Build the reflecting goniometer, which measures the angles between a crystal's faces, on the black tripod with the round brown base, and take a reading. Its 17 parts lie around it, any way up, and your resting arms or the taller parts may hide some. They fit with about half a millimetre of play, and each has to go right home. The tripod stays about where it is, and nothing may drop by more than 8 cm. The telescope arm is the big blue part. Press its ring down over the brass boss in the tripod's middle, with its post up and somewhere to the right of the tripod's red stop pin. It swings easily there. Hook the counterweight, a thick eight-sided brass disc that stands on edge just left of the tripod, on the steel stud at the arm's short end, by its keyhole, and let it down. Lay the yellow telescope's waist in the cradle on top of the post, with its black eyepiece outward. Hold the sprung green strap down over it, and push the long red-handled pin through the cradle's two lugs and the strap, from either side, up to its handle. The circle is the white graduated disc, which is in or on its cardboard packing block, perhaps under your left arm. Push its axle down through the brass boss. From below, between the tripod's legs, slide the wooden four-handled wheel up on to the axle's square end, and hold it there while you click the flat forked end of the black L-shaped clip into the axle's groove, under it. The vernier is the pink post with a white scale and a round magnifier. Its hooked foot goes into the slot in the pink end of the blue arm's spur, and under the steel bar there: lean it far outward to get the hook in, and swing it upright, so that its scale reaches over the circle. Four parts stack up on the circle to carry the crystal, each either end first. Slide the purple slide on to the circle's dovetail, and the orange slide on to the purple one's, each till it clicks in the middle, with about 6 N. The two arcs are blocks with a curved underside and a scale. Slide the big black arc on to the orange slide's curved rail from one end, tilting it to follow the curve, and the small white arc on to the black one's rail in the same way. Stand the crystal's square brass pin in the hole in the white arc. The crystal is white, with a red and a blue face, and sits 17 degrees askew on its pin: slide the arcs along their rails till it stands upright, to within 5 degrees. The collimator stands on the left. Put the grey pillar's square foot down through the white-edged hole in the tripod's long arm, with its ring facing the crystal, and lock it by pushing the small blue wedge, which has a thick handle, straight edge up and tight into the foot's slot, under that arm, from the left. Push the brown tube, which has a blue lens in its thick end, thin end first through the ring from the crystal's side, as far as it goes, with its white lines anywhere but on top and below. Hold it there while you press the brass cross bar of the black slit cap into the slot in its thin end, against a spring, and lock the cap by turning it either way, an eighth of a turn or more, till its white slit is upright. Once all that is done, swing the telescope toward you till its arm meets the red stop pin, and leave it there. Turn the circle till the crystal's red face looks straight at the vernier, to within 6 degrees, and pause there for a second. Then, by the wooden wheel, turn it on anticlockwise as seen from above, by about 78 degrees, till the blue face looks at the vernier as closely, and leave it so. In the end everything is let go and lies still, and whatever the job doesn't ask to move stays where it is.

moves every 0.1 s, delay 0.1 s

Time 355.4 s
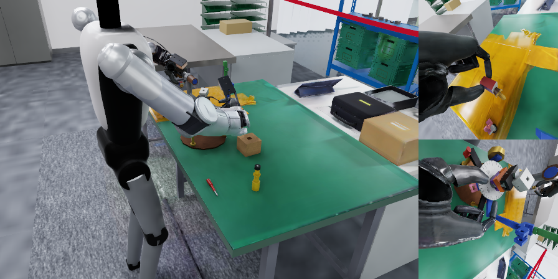C530 R512644573424531558560499580039e492615485 L469651656514592462406500465017e378595666

L510466485505510497490
L510466485504510496490
L510466485504510496490
L510467485505510497490
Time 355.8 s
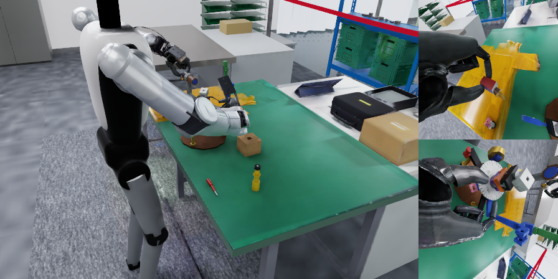C530 R512644573424531558560499580039e492615485 L472638649513593466402505479017e380591668

L511467484506511496490
L512467481506512496490
L512470482505511496490
L513472480506512495490
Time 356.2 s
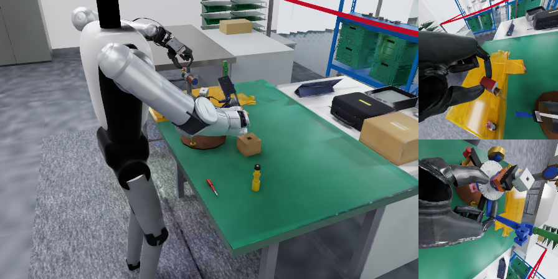C530 R512644573424531558560499580039e492615485 L475626642511595471401510495017e384588669

L514473477507513495490
L511480481505510496490
L512483479506511495490
L513483475509514495490e522492499
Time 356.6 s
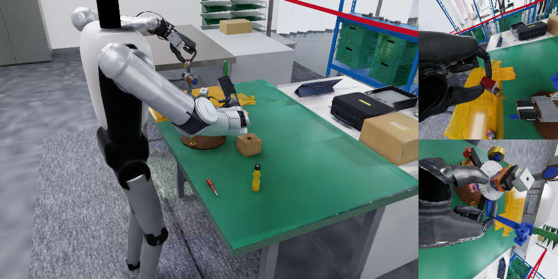C530 R512644573424531558560499580039e492615485 L480617634513597477402516511017e390587669

L510487481505510496490e516492499
L510488482506509496490
L513489477509512495490
L516487469510515494490
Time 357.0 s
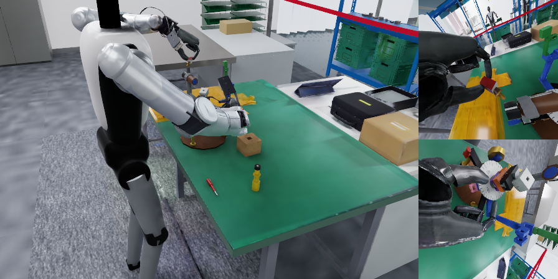C530 R512644573424531558560499580039e492615485 L485612625516598486407519531017e399584667

L515489469510515494490
Re496503501 L515492469511514493490
Re496504501 L516494470511514493490
L515497469512514493490
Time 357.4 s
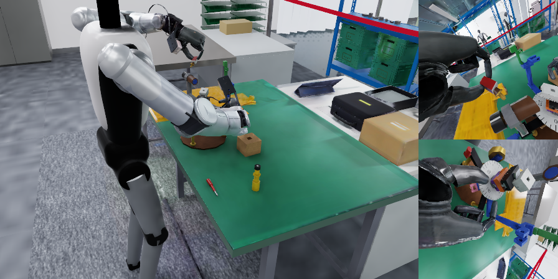C530 R512644573424531557560499580039e492616485 L490609615523597496416521550017e408583664

L516499470512513493490
R501492497497506505500 L515502469512512493490e526507482
R502483494495512510500 L515503469512512492490e525510481
R502480489496514512500 L515506467511512492490
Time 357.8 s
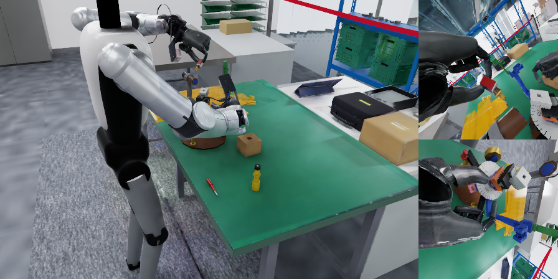C530 R513640573427528563567507574039e489619480 L497609601535593510431519569017e420584658

R501481489495514512500 L515509468512511492490
R500480490495514512500 L515510468513510492490
R500479490496514512500 L515511468513510491490e521513475
R500481491496512511500 L514511470511509491490e517517475
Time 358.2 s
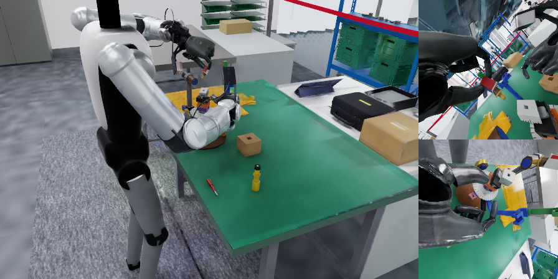C530 R513633570436521574577523560039e483625470 L502612591547586520442513580017e427585651

R501484493496510509500 L511513473508507494490
R501486494497508507500 L509511479508506495490
R500492496499505504500 L505506488505503497490
R500494497499504503500 L504504490503503497490e502516488
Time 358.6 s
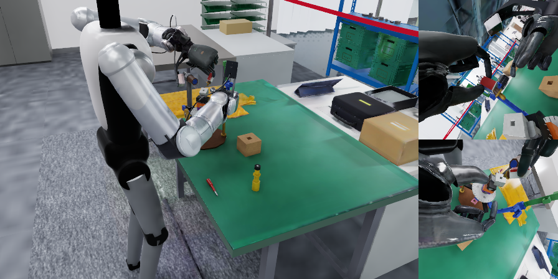C530 R514627567444518581580535548039e480627466 L506616582557578525451508587017e433589643

R500494497498504504500e505497492 L506504490504503496490e501519486
R500492497499504503500e508495490 L504507488503502498490
R501495497498503502500 L504504491503502498490
R501495498499503502500 L503503493502502498490
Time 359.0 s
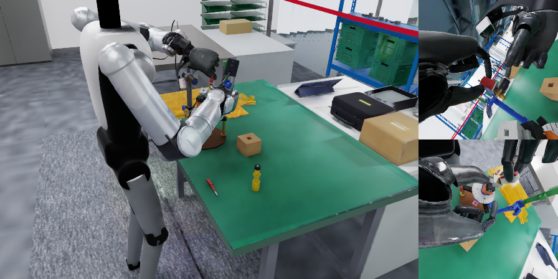C530 R514624566448517584581541542039e480627464 L508618578561574527454505589017e434594639

R500495499 L503502494502502498490e499514491
R500496499500502501500e511492492 L503502495e498516490
R500497499499502502500e514489490 L501504494500500500490
R501497497498502500500 L502503495502501499490
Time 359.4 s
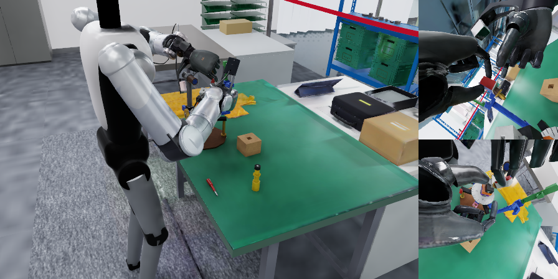C530 R514623566451515586581543539039e482626462 L509619576563572528456504590017e434596636

R501496498499502501500 L502502496
R500498499 L502501497
Re507495496 L501500498
Re507494496
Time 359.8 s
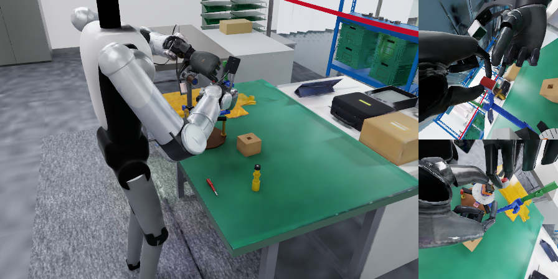C530 R514622565452516586581545537039e484624461 L510619575564571528457503590017e434597635

hold
hold
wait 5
R496501507500499500492
R492502513500499500492
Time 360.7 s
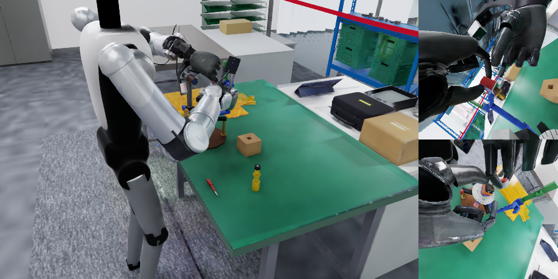C530 R514622566452516586581545537038e485623460 L510619575564571528457503590017e434597635

R493501512
R494501510e509494504
R495502509e511492503
R496502507
